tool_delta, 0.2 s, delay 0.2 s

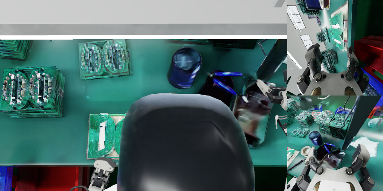R 382 915 444, -26 29 92, 96 -2 27, 120. L -115 1097 208, 26 45 85, -12 89 -43, 80. Camera 1194, 0 92 38, 100 0 0

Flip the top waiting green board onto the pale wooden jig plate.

done
